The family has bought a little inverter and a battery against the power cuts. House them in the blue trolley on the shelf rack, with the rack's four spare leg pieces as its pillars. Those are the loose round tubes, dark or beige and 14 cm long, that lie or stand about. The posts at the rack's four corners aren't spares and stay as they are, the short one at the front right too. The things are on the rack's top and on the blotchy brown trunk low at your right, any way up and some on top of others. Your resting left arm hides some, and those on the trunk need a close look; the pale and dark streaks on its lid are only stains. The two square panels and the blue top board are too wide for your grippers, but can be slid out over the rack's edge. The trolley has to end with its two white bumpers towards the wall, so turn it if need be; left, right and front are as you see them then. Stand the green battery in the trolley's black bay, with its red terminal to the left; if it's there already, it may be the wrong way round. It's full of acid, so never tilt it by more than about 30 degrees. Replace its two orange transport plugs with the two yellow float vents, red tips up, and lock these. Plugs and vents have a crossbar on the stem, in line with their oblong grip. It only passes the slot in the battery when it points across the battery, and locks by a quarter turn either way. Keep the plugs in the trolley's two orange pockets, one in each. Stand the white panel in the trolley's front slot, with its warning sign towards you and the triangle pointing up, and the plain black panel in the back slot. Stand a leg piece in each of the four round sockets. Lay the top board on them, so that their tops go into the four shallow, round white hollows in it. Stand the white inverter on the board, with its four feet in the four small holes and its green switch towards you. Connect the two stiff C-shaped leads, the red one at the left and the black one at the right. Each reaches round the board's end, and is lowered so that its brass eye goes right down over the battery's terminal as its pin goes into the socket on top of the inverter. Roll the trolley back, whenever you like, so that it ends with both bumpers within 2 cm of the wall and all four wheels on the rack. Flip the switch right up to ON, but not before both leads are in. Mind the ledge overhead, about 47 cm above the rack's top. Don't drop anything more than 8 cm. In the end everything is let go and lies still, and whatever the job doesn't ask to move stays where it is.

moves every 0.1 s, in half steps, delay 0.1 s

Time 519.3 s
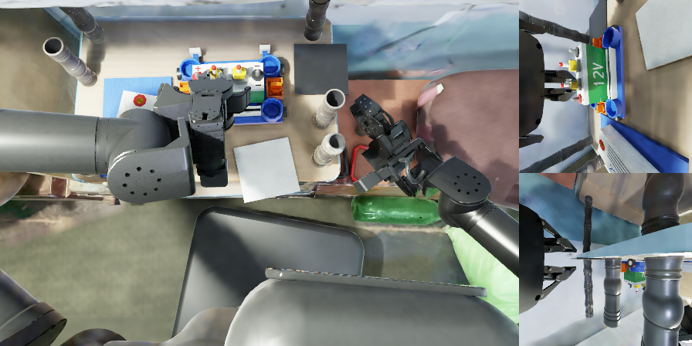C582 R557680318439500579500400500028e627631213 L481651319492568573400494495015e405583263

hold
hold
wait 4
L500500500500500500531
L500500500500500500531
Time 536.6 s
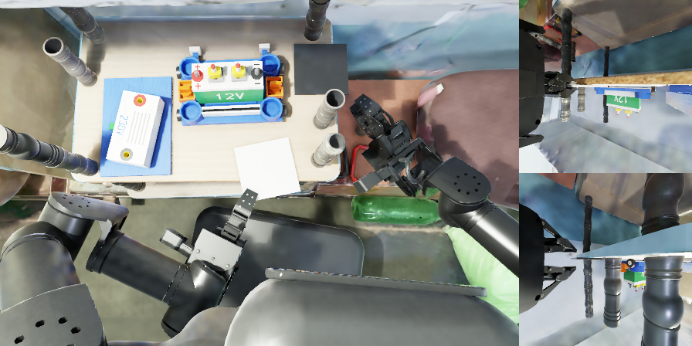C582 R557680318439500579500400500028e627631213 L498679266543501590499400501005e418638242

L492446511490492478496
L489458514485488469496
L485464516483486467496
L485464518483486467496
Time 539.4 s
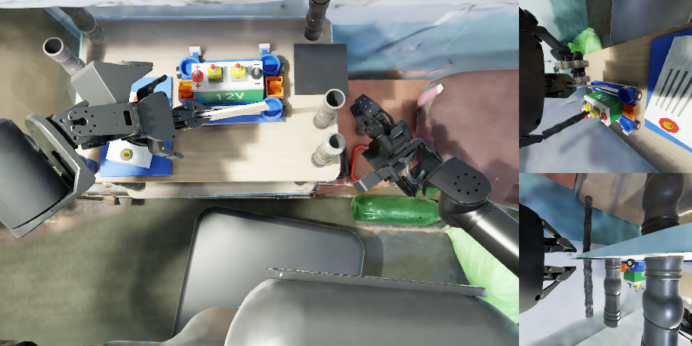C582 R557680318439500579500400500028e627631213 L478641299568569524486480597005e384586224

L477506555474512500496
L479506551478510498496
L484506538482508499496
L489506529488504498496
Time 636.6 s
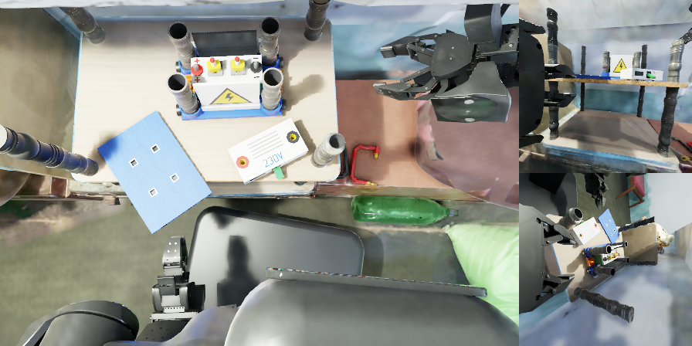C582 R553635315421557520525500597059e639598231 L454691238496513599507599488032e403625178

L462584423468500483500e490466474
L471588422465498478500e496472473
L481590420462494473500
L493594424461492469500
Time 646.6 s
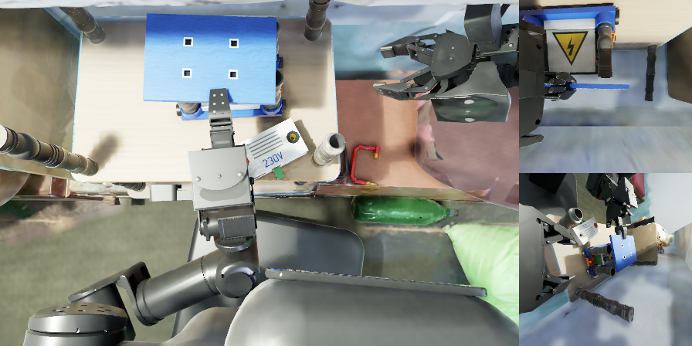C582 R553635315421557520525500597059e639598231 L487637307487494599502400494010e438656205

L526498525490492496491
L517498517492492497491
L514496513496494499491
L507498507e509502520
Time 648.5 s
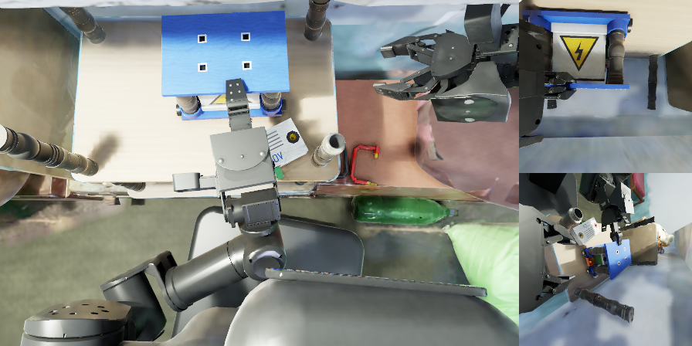C582 R553635315421557520525500597059e639598231 L491641312482499598499400499010e447658210

L502508500
L500506500
L500504500
L500504500
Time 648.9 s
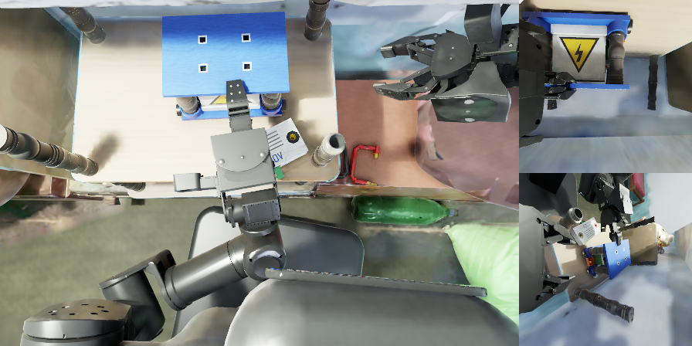C582 R553635315421557520525500597059e639598231 L491641312482499598500400499010e447658210

L500504500
L500504500
L500504500
L500504500
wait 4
L500500500500500500525
L500498500500500500525
L504496478500500500520
L508494455502500500506
L512496451
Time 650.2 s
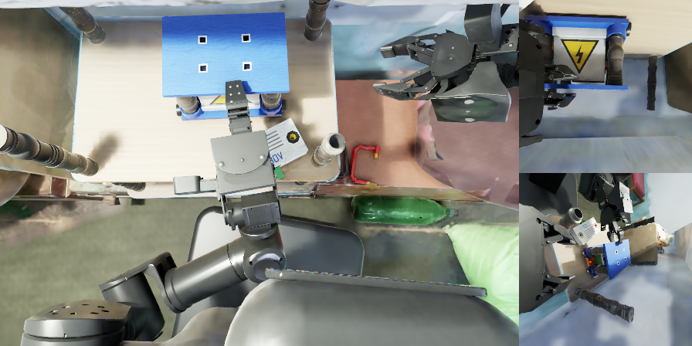C582 R553635315421557520525500597059e639598231 L491642308482499598500400499032e447658207

L511498457
L507496469
L506496477
L502494488
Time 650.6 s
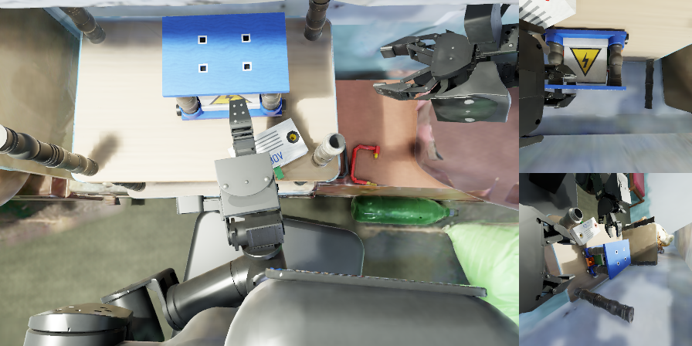C582 R553635315421557520525500597059e639598231 L493642301483500598500400500032e447658202

L501494496
L500492500
L500492500
L500494498
L500496500
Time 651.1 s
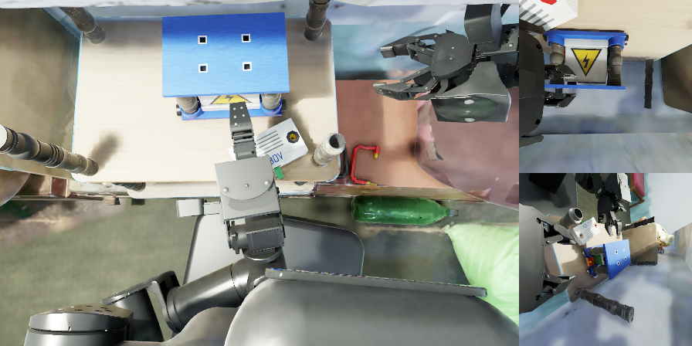C582 R553635315421557520525500597059e639598231 L493642300483500598499400499032e447658201

L502496500
hold
hold
hold
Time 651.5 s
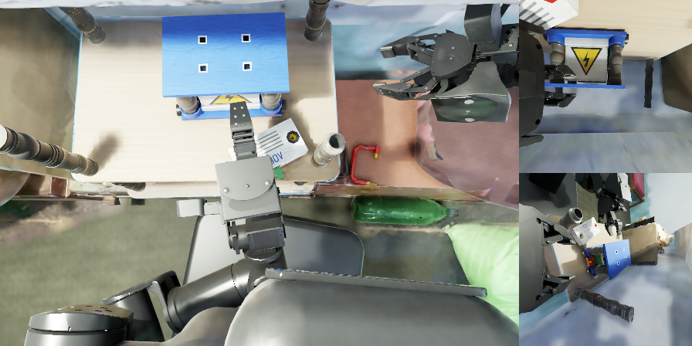C582 R553635315421557520525500597059e639598231 L493642300483499598499400499032e444657202

hold
L501508494503514517500
L500514488507526534500
L497520483507530542500
L503516484508532540500
L503518484508532538500
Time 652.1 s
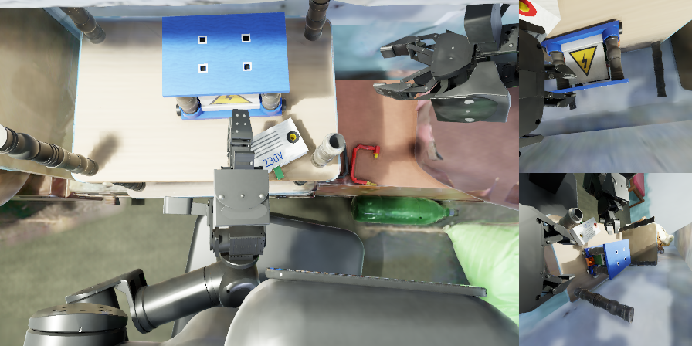C582 R553635315421557520525500597059e639598231 L493645298504492600525404491032e427652204

L501518484508532538500
L501520484508532540500
L501518484508532540500
L501518484508532540540
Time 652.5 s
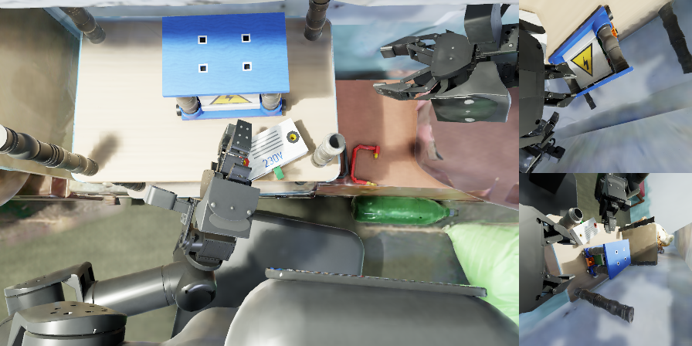C582 R553635315421557520525500597059e639598231 L494649294529491595547415477033e409641209

L499518484508530540540
L499518484508530540540
L501516484508532540538
L499516484508532540526
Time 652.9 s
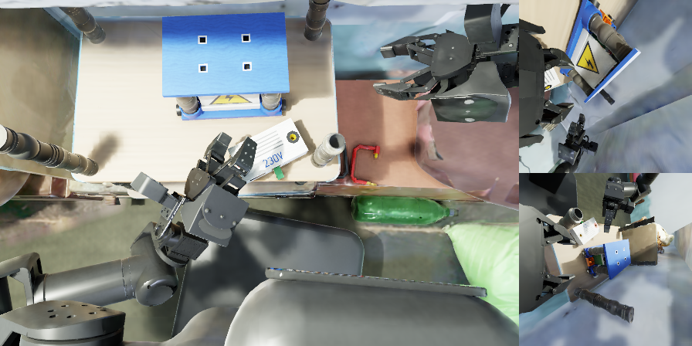C582 R553635315421557520525500597059e639598231 L494653291552498585563433460084e396627213

L496518485508530538515
L498518486510530538500
L499516484509530540500
L498514486509530540500
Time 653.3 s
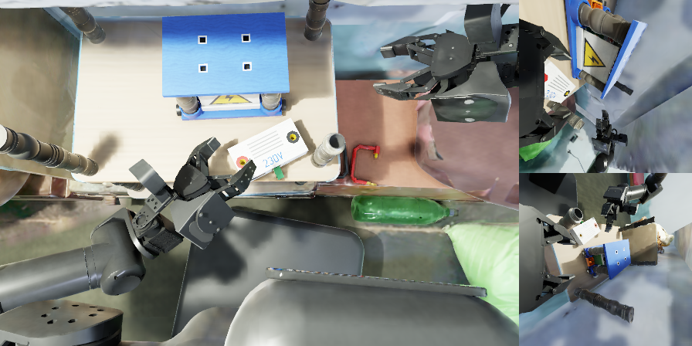C582 R553635315421557520525500597059e639598231 L494658287569511572568454442100e389613217

L498514488510532538500
L498514488510532538500
L496514487509530540500
L498512488510530538500
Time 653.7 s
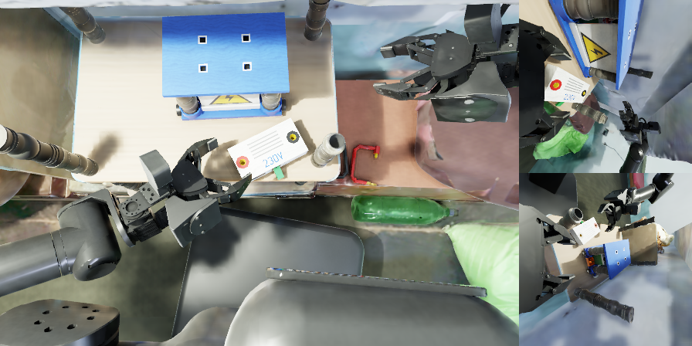C582 R553635315421557520525500597059e639598231 L494663283578529556562477425100e385603218

L498512488510530538500
L498510489509526534500
L499506492508522528500
L499504494507516519500
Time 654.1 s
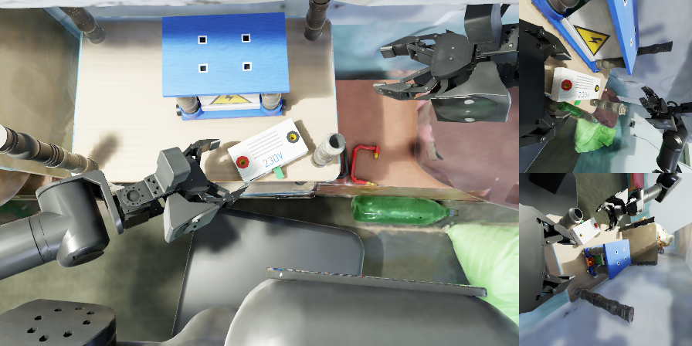C582 R553635315421557520525500597059e639598231 L493666280578546542550495413100e384597220

L498502498506512515500
L500500498503506509500
L502496502
hold
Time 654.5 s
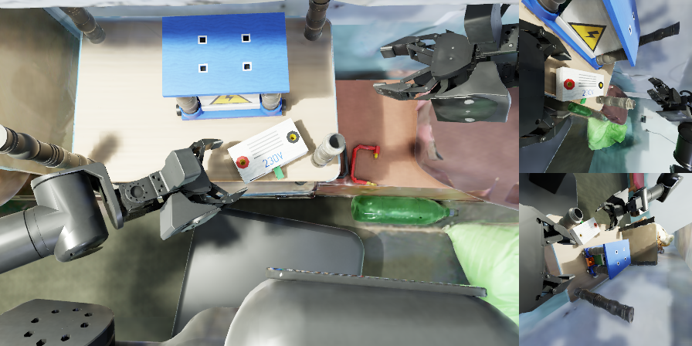C582 R553635315421557520525500597059e639598231 L493666280577550539545500411100e384598220

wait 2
L509512506
L518524511
L515522509
L511518506
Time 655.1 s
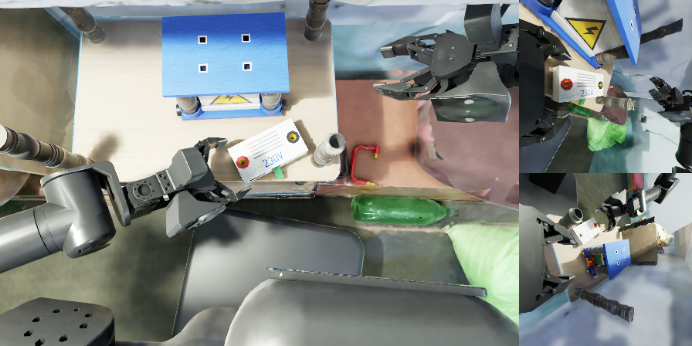C582 R553635315421557520525500597059e639598231 L496669281577550539545500411100e385601222

L511518506
L511518506
L505512505
L506510503
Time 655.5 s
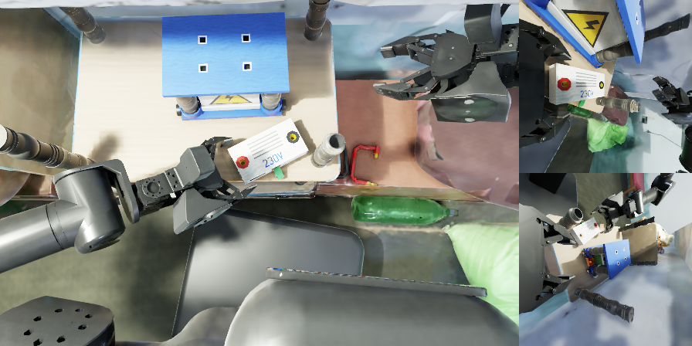C582 R553635315421557520525500597059e639598231 L498672282577550539545500411100e387606223

L508512503
L508512503
L508512503
L506508503
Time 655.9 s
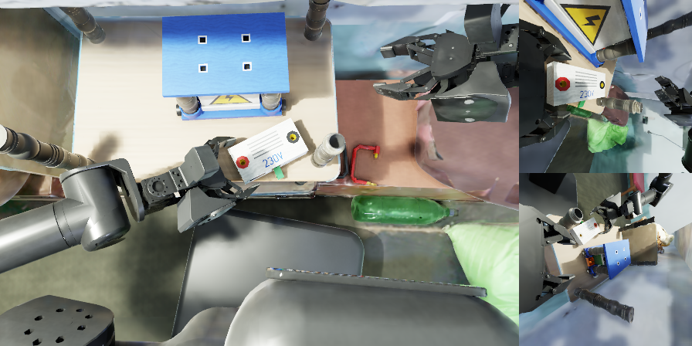C582 R553635315421557520525500597059e639598231 L499674283577550539545500411100e388608224

L502504502
hold
L500502500500500500466
L500502500500502500466
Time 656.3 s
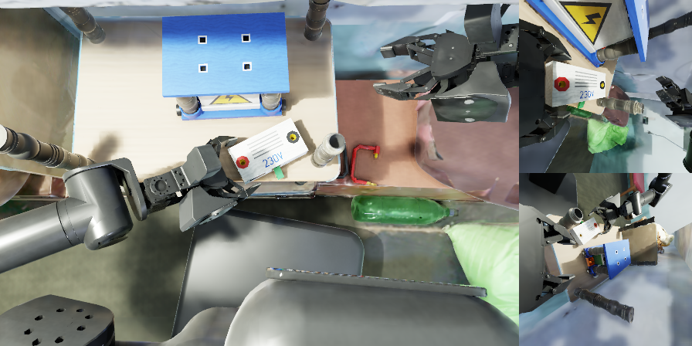C582 R553635315421557520525500597059e639598231 L500674283577550539545501411094e388609224

L500502500500502500473
L500500498500500500487
L500500498500500500487
L500500498500500500486
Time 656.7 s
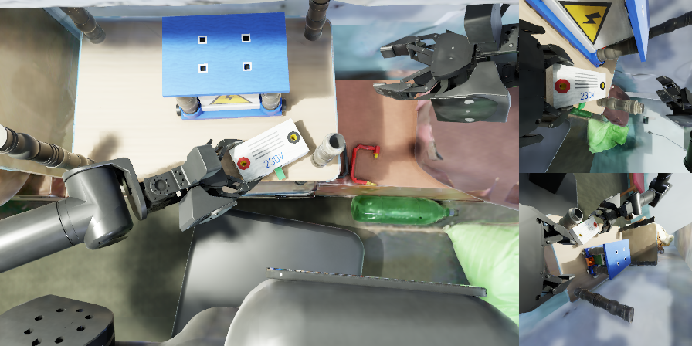C582 R553635315421557520525500597059e639598231 L500675283577550539545501411080e388608225

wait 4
Le498482522
Le499464542
L498502502e502456551
L495500505e505450556
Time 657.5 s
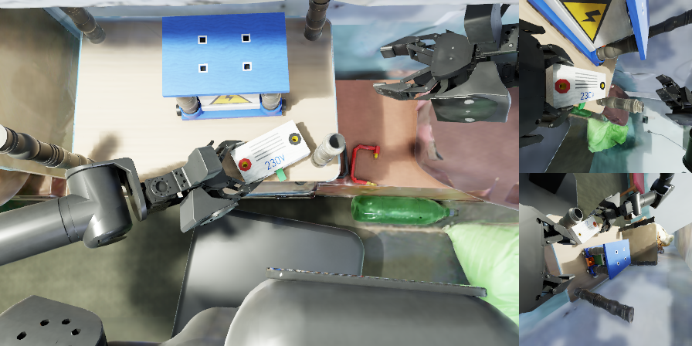C582 R553635315421557520525500597059e639598231 L501675282578550538544500410080e388605229

L492500509e507452554
L490500511e505460541
L486500512e503468529
L486500514
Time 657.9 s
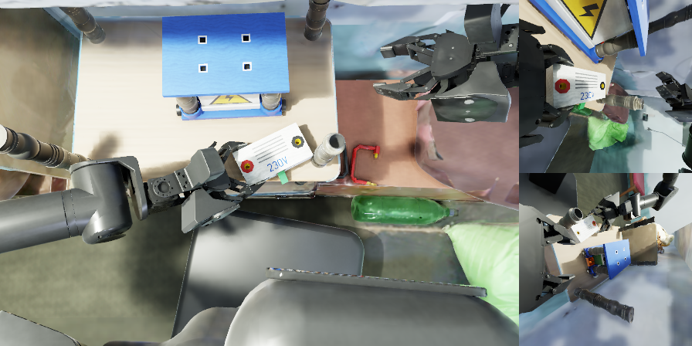C582 R553635315421557520525500597059e639598231 L502675281578550537543500410080e389601235

L486500514
L486500514500494500490
L486498514500494500490
L486498514500494500490
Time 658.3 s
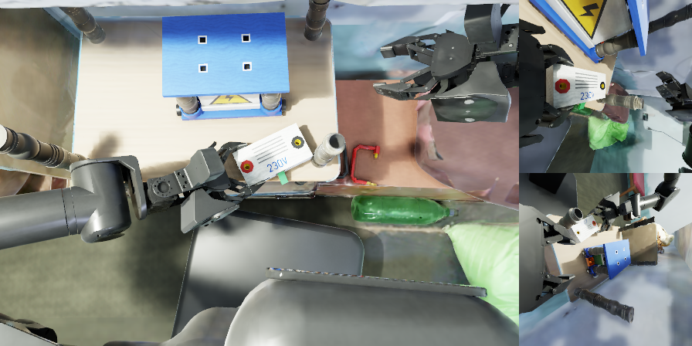C582 R553635315421557520525500597059e639598231 L501675281579550537542500409080e389599236

L487500514500494500490
L487500514
L492500511
L495500507
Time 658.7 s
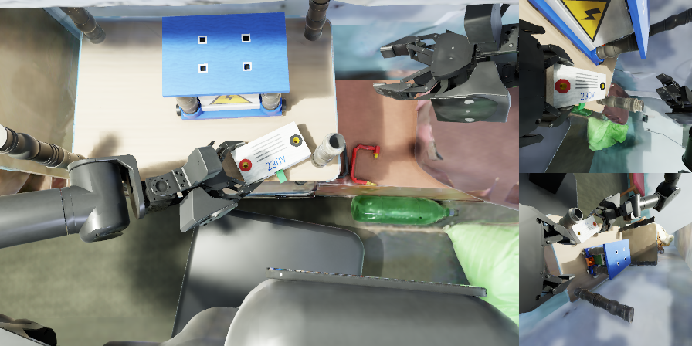C582 R553635315421557520525500597059e639598231 L500675282578550538544500410080e389599236

L497500504
L497500504
hold
hold
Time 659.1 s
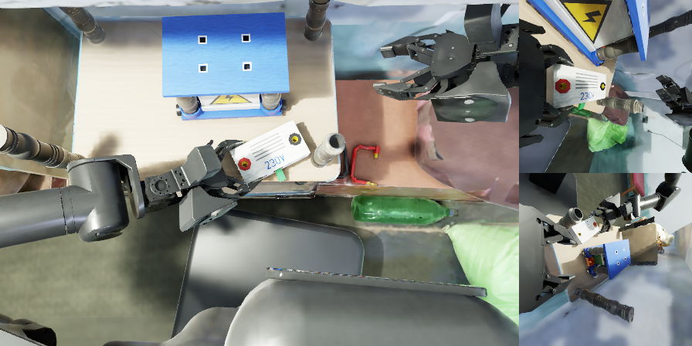C582 R553635315421557520525500597059e639598231 L500675283578550539545500410080e389598236

L500476500
L500452500
L505422497503502496490
L511404494505504493490
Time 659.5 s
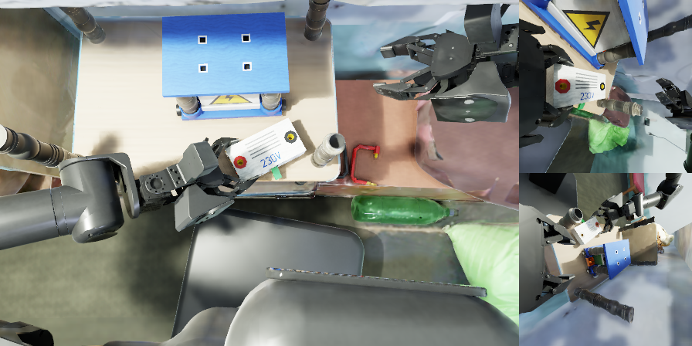C582 R553635315421557520525500597059e639598231 L498669283576552539546500411080e387595231

L504386488510506491490
L499374484514510490490
L492368488516510489490
L489370492516510490490
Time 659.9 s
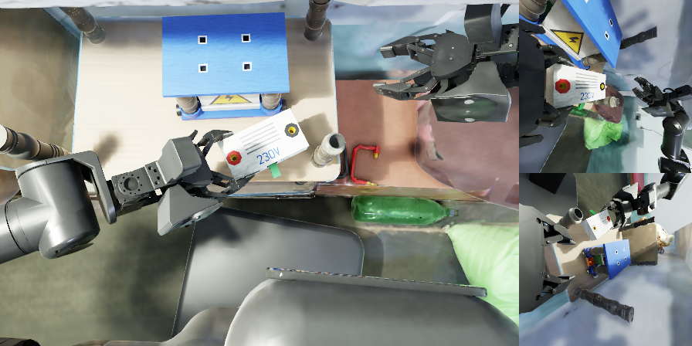C582 R553635315421557520525500597059e639598231 L495647281580546539542504410080e383590218

L476378512515512492490
L467386527515514492490
L453422563512512498490
L449456589508514503490
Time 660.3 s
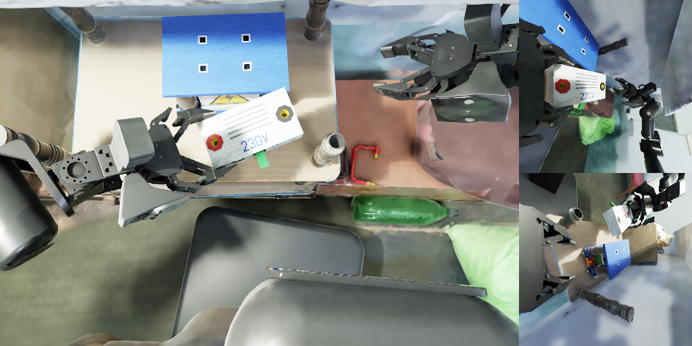C582 R553635315421557520525500597059e639598231 L488628287585540535535509407080e382587209

L455478608503516507490
L467484612501520506490
L481490614497524508490
L484494617495524507490
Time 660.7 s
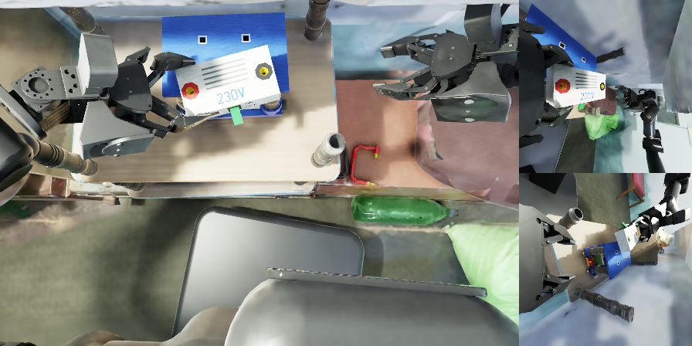C582 R553635315421557520525500597059e639598231 L480627308586546522521508402080e384586225

L491494592493520505490
L491496563493514503490
L497496540493512503490
L501496531494512501490
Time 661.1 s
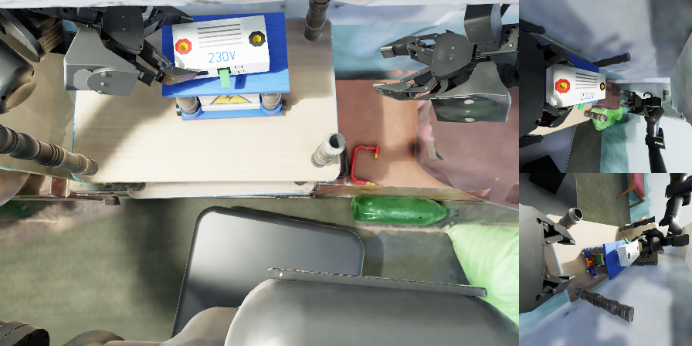C582 R553635315421557520525500597059e639598231 L477628323586550510510502401080e390584242

L505494521496510499490
L506492515498508500490
L507494505498506500490
L508492499
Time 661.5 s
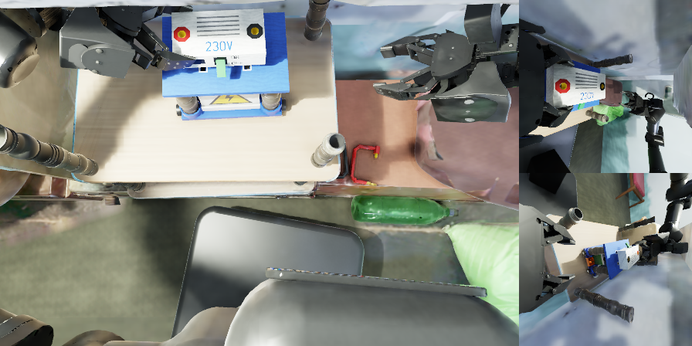C582 R553635315421557520525500597059e639598231 L476628326586551505506499400080e393584247

L509492495
L509492495
L509490495
L509490495
L509492495
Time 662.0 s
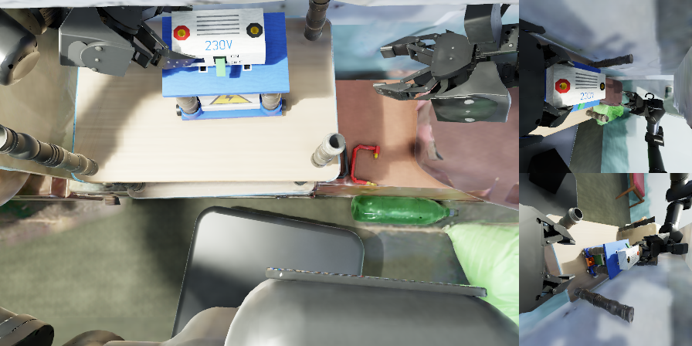C582 R553635315421557520525500597059e639598231 L477628326586551504505499400080e393584247

L507496497
L504498499
hold
hold
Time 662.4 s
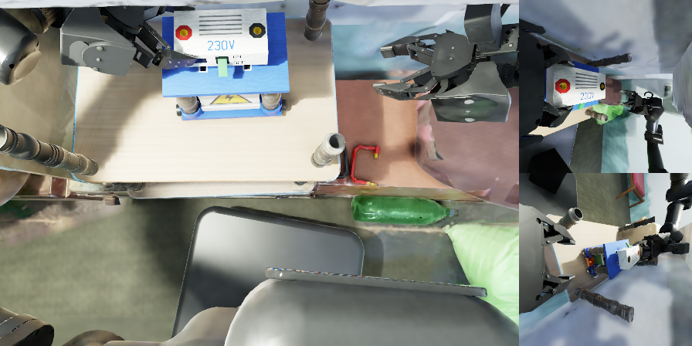C582 R553635315421557520525500597059e639598231 L478627326586550504505500400080e393584248

hold
L498508498500498498490
L498516498501498496490
L496524497
L494526499
L494524501
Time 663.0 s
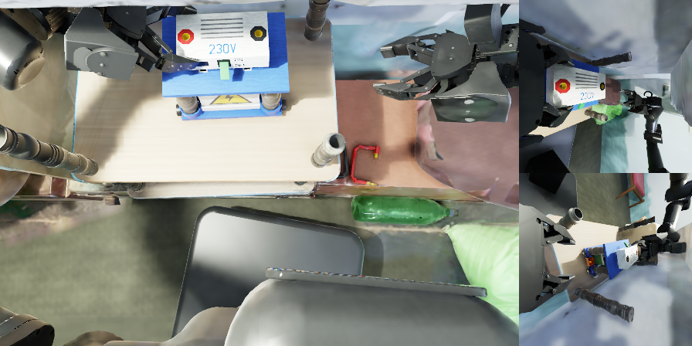C582 R553635315421557520525500597059e639598231 L478630325587549504505500400080e393585247

L495522503
L498516502
L498516500
L498518500
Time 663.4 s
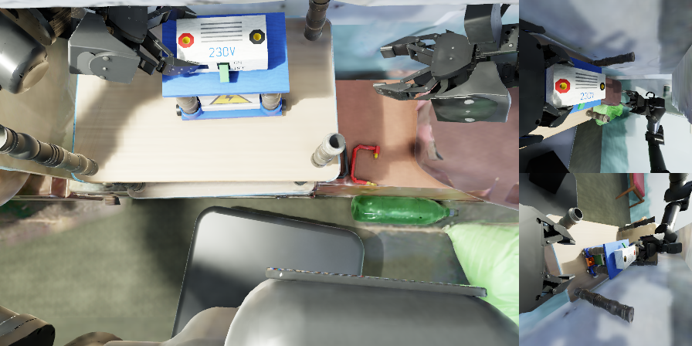C582 R553635315421557520525500597059e639598231 L478633326587549504505500400080e393586248

L498516502
L498516502
L498518502
L498516500
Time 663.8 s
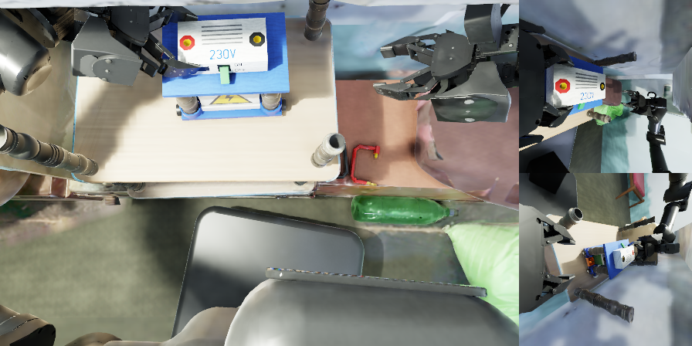C582 R553635315421557520525500597059e639598231 L478635326587548504505500400080e393586248

L498512500
L498510498
L498510498
L498512498
L498512498
L498510498
L498510498
L498508498
L498508498
L496508497
L496508499
L498508500
L498508498
L496508497
L496508497
L496506497500500502521
